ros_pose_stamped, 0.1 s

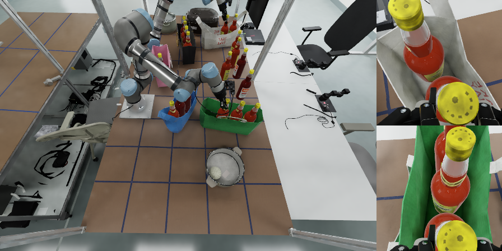R 666 -521 235, 47 -3 -88, -7 -100 0, 37. L 790 554 233, 46 -11 -88, -25 -97 -1, 37. Camera 425 -1127 1007, 0 50 -86, 100 2 1
right_pose: {position: {x: 0.6663, y: -0.5211, z: 0.2348}, orientation: {x: 0.970, y: -0.033, z: 0.240, w: 0.009}}
right_gripper: {position: 0.0370}
left_pose: {position: {x: 0.7899, y: 0.5536, z: 0.2326}, orientation: {x: 0.961, y: -0.124, z: 0.244, w: 0.028}}
left_gripper: {position: 0.0366}

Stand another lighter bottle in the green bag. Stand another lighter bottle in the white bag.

right_pose: {position: {x: 0.6661, y: -0.5210, z: 0.2327}, orientation: {x: 0.970, y: -0.033, z: 0.239, w: 0.009}}
right_gripper: {position: 0.0000}
left_pose: {position: {x: 0.7887, y: 0.5542, z: 0.2296}, orientation: {x: 0.962, y: -0.123, z: 0.241, w: 0.029}}
left_gripper: {position: 0.0005}
